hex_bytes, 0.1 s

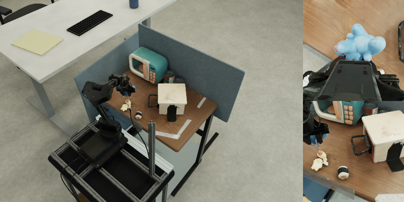R -131 929 909, 2 97 24, 99 0 -11, 22. Camera 1041, 0 73 68, 100 0 0

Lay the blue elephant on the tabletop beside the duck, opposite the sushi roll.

8097B38188098007D9B11
